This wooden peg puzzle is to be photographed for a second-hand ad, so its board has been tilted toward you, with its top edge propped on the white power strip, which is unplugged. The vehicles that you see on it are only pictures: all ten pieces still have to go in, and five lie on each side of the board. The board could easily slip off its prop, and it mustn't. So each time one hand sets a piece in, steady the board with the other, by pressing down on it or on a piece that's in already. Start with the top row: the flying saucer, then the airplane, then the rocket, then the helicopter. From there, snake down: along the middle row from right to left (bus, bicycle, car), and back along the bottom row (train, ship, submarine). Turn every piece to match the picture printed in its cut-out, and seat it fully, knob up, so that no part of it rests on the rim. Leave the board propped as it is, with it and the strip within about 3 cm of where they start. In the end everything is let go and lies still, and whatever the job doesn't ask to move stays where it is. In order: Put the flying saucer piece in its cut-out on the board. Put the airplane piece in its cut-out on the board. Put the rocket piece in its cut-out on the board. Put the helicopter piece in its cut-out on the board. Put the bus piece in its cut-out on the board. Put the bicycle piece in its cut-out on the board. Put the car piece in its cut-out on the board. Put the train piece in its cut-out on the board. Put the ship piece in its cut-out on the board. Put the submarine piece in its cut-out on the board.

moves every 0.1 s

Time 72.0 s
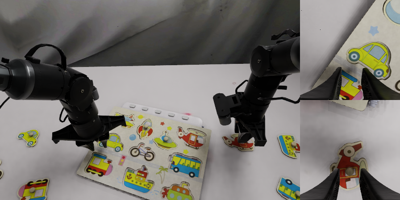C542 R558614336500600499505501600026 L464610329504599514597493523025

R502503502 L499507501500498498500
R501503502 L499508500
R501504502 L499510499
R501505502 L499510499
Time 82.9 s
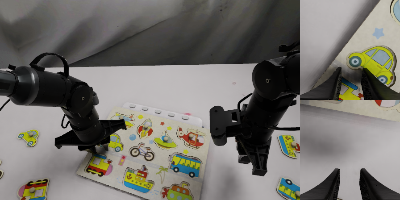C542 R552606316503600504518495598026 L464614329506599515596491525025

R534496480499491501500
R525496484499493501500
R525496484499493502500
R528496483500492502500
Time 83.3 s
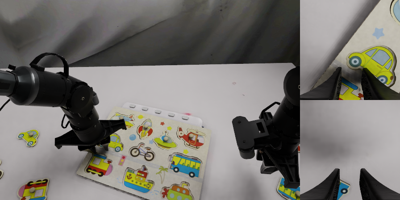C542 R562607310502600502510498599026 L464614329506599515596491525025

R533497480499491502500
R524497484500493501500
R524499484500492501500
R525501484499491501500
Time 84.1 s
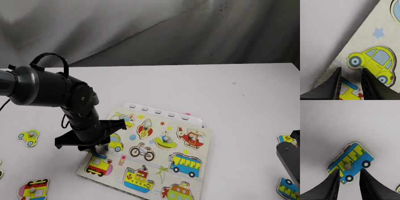C542 R579611299500600499492501600026 L464614329506599515596490525025

R504507497499495501500
R501507499
R499506499
R499507499
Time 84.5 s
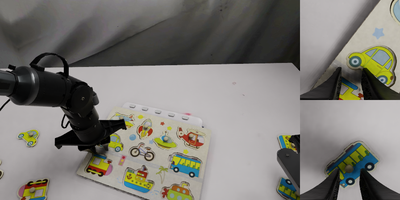C542 R579614299500600498489502599026 L464614329506599515596490525025

R499507499
R499507499
R499507499
R499505499
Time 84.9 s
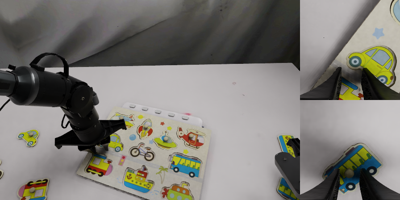C542 R579617299500600498489502599026 L464614329506599515596490525025

R499502499
hold
R498498499
R498498499
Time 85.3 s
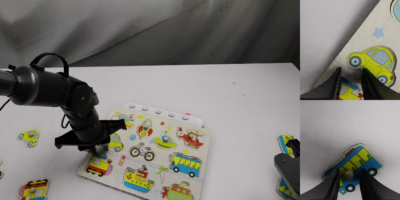C542 R579618299500600499489501599026 L464614329506599515596490525025

R499498499
R499499500
hold
hold
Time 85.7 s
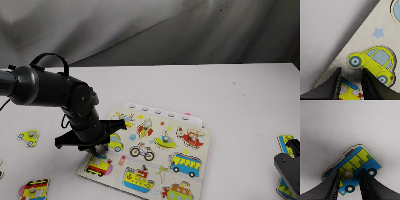C542 R579618299500600499489501599026 L464614329506599515596490525025

R500499500500501501475
R500499500500500501475
R500499500500500500488
R500499500500500500490
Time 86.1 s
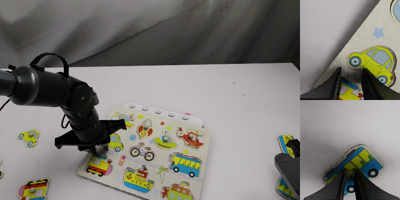C542 R579618299499600499489501599012 L464614329506599515596490525025

R500499500500500500490
R500499500500500500490
R500496501501504500490
R500494502501507499490
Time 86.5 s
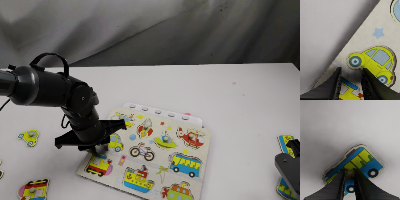C542 R579617299499600498490501600012 L464614329506599515596490525025

R499489502501515499490
R498486502502521500490
R494484503502524500490
R490483504502525500490
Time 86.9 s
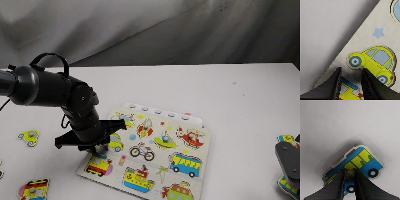C542 R578613299499600500513500599012 L464614329506599515596490525025

R485484506502525500490
R483487507502526499490
R482490508501526499490
R481492508502526500490
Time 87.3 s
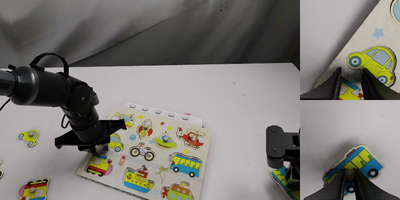C542 R572609301499600502541499591012 L464614329506599515596490525025

R481494508502526500490
R480495509502526500490
R480495509502526500490
R480496510503526500490
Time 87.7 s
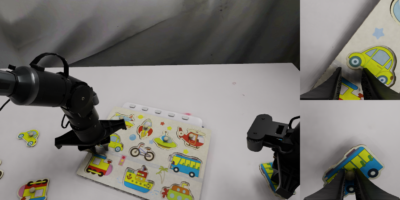C542 R565607304499600503566498575012 L464614329506599515596490525025

R480497509502526500490
R480497510502526500490
R480498510502526500490
R480499509502526501490
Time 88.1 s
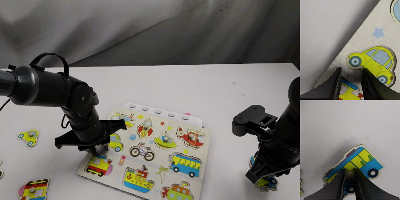C542 R558606307500600506585497553012 L464614329506599515596490525025

R480500509502526501490
R480500509502526501490
R480500509502525501490
R480500509501525501490
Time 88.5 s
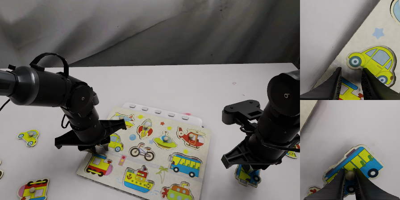C542 R551605309500600508596498526012 L464614329506599515596490525025

R479499509501525501490
R479499509502526501490
R479500509502526501490
R480500509502526501490
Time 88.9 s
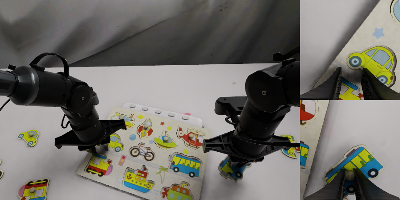C542 R544605311501600509600499497012 L464614329506599515596490525025

R480500510502526501490
R479500510502525502490
R479500509502525502490
R479501509502525502490
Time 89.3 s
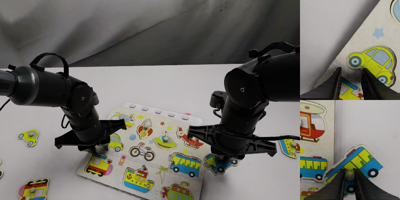C542 R537604314501599510595502469012 L464614329506599515596490525025

R479501509502526502490
R479501509502526502490
R479501509502525502490
R479502509502525502490
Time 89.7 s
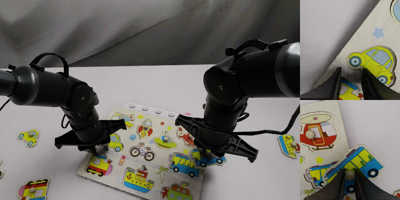C542 R529604317501599512582506443012 L464614329506599515596490525025

R479503508502525502490
R480505507502525502490
R487504505502517501490
R489506504502516501490
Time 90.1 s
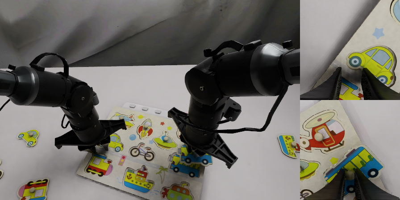C542 R523604318502599513564509424012 L464614329506599515596490525025

R490507503502516501490
R490507503502515501490
R491508503502514502490
R493508503503514502490
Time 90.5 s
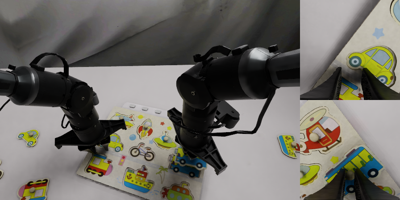C542 R521606318504599513550509414012 L464614329506599515596490525025

R495507503503510501490
R495508502502506501490
R495510500
R495511499
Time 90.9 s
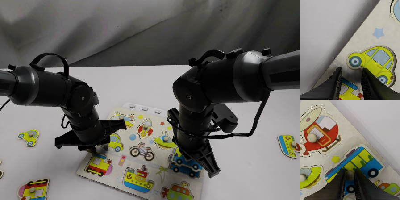C542 R520607318504599514543511410012 L464614329506599515596490525025

R496510499
R498508500
R499506501
R500505501
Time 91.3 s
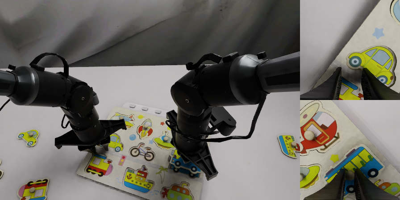C542 R519609318504599514543511410012 L464614329506599515596490525025

R500505501
R500504500
R500502500
hold
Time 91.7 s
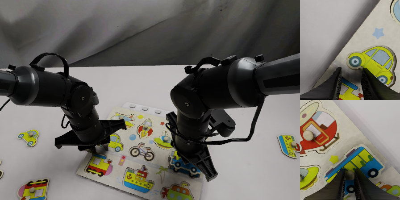C542 R519610318504599514544511411012 L464614329506599515596490525025

hold
hold
R499504498
R498506497
R498506497
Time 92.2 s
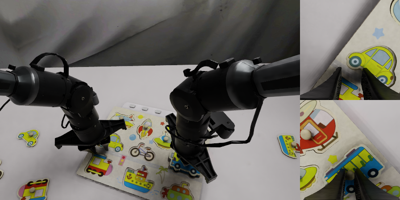C542 R519611317504599514544511411012 L464614329506599515596490525025

R498504498
R499503499
R499502500
hold
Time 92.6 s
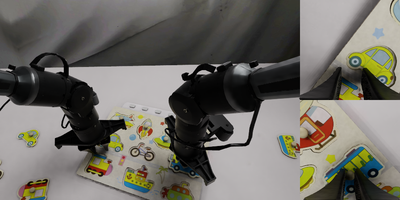C542 R519612317504599514544511411012 L464614329506599515596490525025

hold
R500500500
R500501500
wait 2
R500501499
hold
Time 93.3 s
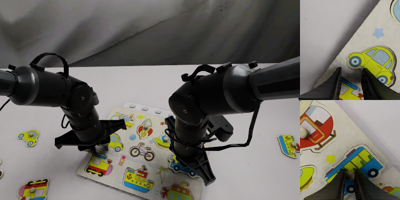C542 R518612317504599515544511411012 L464614329506599515596490525025

hold
R500501500
R500502500
R500504500
R500505500
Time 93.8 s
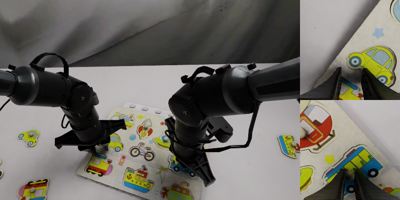C542 R518613317504599515544511411012 L464614329506599515596490525025

R500504500
R500503500
R500503500
R500503500
R500502500
R500502500
R500502500
hold
R500502500500500500516
R500501500500500500516 L499501499
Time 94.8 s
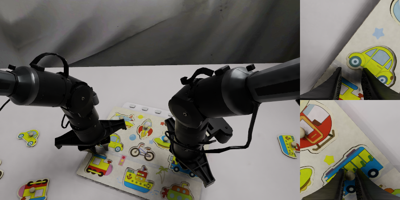C542 R518613317503599515544512411019 L464614329506599515596490525025

R500499499500500501512
R502496497 L499500499
R502492496499503502500 L497493498
R501487495500504503500 L495485497498501501500
R501481495500504504500 L483478493497503502500
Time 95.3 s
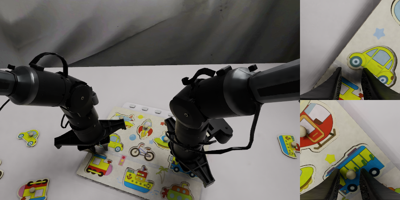C542 R518613317502599516543513411026 L463614329506599513596491525025

R501476497501505505500 L473471491497505503500
R501478499501504504500 L476473493499505502500
R503481500500504503500 L472480493499504501500
R506483500499504503500 L466486492498504501500
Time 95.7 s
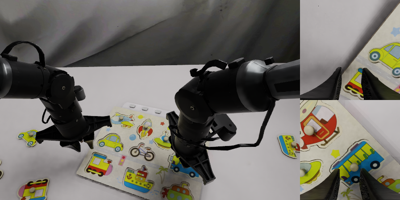C542 R518609317498598518539517410026 L454608327504599511597494522025

R507481501500504503500 L459489490498504501500
R505483501500503503500 L468490492499504501500
R506485503500502503500 L468491493499504501500
R508487505500502503500 L465491493499504501500
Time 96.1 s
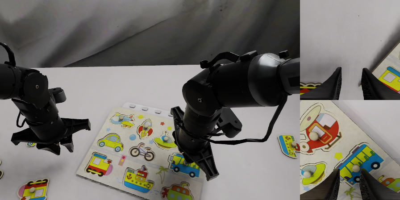C542 R519606318496598518536518409026 L442608324503600508598495519025

R510488507500503503500 L460491492499505501500
R507488505500503503500 L468492493499504501500
R507488506500503503500 L468492493499504501500
R506487507501502504500 L465492492499505501500
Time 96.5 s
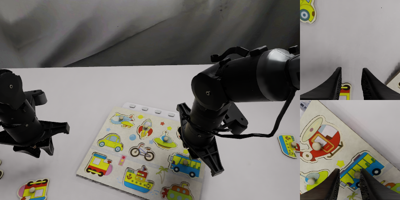C542 R522606320495598518533518408026 L430608322502600507599497516025

R508487509501502504500 L460492491498505501500
R505487507501502504500 L468492493499504501500
R505488507501502504500 L468493493499504501500
R505489509502502504500 L465493492499505501500
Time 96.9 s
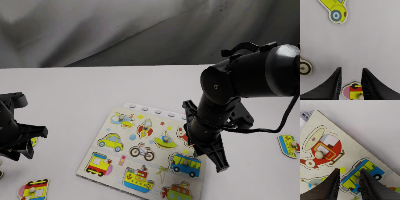C542 R525606322493598517531518407026 L418608320502600505599498513025

R506489511502503505500 L459493491498506501500
R504489509502502505500 L468493493499505501500
R501494507502502505500 L468495493499505501500
R500498506502503505500 L467497492498505501500
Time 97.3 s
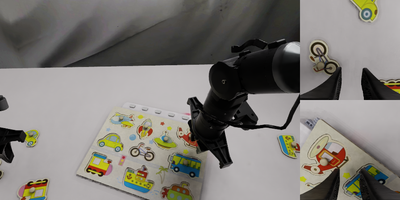C542 R527605324491598518529520406026 L407608318502600503600498509025

R500500505502503505500 L465498492498505502500
R500502503502503504500 L472504493497506502500
R499502501501502504500 L480509495497506502500
R499501501501502504500 L486511497497505502500
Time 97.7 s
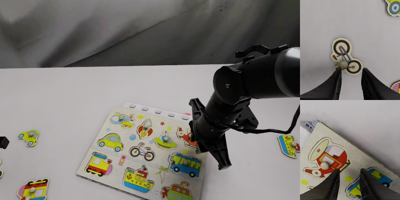C542 R527607325488597520526523406026 L399610315502600500600498506025

R499503501500502503500 L491511498499504501500
R499505501 L494509500500503501500
R499506501 L496507501
R499505501 L497506501
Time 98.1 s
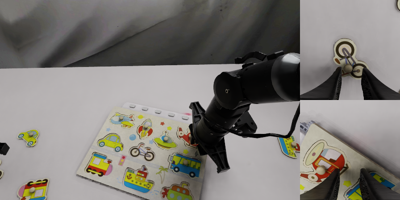C542 R527610325487597520524523406026 L397614315502600499600498504025

R499504501 L498506501
R499504501 L498506501
R499503501 L498505501
R499503501 L498502501
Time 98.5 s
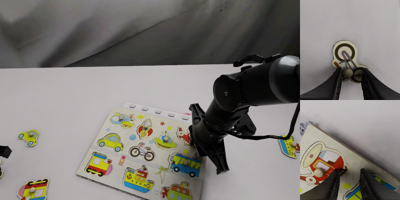C542 R527611325487597520524523406026 L397617314502600499600498504025

R499502501 L498500502
R499502501 L498498502
R499502501 L498497502
R499502501 L498497502
R499502501 L498497502
R499502501 L498497501
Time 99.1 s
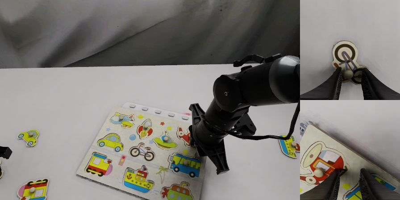C542 R527611325487597520524523406026 L397618314501600499600499504025

R499502501 L498497501
R499502501 L499497501
R499502501 L499497502
R499502501 L499498502
R499502501 L499498502
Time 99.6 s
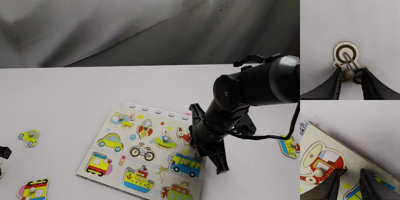C542 R527611325487597520524523406026 L397617315501600499600499503025

R499502501 L500498501
R499502501
R499502501
R499502501
R499502501
R499502501
R499502501
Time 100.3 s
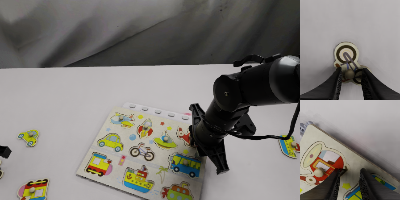C542 R527611325487597520524523406026 L397617315501600499600499503025

R499502501 L500500500500500500475
R499502501 L500500500500500500475
R499502501 L500500500500500500488
R499502501 L500500500500500500489
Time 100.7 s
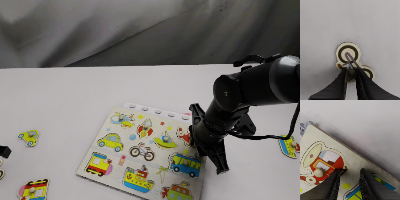C542 R527611325487597520524523406026 L397617315501600500600499503012

R499502501 L500500500500500500489
R499502501 L500500500500500500489
R499502501 L501496500500503500490
R499502501 L501492500500506500490
R499502501 L506486501501514500490
R499502501 L512483501501521500490
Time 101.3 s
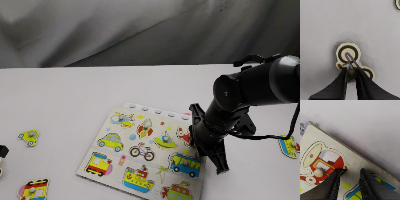C542 R527611325487597520524523406026 L397614315500600500600500494012

R499502501 L522484503501525500490
R499502501 L530485504501527499490
R499502501 L535489505501527499490
R499502501 L537491505501527499490
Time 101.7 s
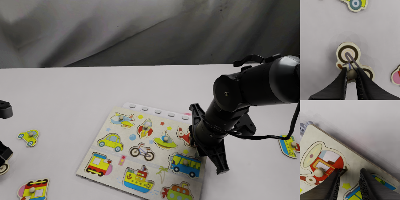C542 R527611325487597520524523406026 L406609317500600502594500465012

R499502501 L539494505501526499490
R499502501 L540495505501525499490
R499502501 L540496505501525499490
R499502501 L540497505501525499490
